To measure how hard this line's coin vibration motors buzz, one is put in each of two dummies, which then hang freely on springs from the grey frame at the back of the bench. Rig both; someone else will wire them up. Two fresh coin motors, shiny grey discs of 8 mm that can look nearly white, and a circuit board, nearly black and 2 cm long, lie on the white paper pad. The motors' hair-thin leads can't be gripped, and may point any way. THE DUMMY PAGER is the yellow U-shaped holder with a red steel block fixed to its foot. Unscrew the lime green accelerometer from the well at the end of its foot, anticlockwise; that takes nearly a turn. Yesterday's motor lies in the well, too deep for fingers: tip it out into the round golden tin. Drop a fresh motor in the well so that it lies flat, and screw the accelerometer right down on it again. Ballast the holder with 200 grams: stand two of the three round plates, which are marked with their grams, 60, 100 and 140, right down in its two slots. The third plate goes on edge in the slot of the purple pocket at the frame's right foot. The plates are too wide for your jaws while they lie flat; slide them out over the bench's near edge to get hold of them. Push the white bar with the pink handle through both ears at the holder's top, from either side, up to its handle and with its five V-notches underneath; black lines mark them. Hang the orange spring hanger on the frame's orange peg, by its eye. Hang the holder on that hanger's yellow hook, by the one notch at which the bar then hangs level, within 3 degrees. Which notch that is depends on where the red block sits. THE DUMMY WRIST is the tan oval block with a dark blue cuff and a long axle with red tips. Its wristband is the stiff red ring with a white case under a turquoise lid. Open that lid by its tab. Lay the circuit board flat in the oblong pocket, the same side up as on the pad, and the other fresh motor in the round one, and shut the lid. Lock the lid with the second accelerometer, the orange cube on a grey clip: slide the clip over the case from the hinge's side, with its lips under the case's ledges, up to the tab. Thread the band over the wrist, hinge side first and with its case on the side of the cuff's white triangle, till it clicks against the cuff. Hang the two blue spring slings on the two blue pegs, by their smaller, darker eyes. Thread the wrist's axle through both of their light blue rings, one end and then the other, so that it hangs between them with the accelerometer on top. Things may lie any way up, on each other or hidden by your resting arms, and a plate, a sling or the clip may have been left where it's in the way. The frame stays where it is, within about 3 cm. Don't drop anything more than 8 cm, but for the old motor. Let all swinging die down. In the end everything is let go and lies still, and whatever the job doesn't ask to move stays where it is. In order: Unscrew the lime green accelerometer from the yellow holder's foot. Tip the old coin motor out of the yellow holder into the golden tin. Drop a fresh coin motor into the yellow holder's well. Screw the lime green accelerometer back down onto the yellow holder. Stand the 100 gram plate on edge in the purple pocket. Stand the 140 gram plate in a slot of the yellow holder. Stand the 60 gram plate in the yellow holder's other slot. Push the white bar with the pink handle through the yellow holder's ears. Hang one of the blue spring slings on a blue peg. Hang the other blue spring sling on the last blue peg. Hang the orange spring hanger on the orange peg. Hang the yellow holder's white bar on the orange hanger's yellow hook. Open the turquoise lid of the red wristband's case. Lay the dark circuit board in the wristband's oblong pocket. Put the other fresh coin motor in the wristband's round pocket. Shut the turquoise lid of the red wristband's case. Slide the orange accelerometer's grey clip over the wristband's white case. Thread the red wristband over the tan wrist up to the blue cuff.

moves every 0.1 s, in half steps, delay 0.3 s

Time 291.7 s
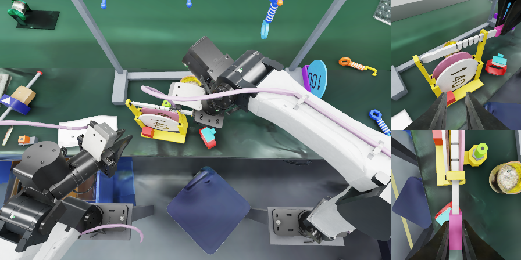C572 R501635303468595508517498598012 L458631288556544570578501437020

hold
hold
hold
hold
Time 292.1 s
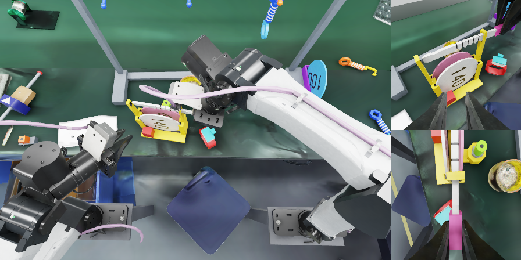C572 R502635303470595508518497598012 L458631288556544570578501437020

hold
hold
hold
hold
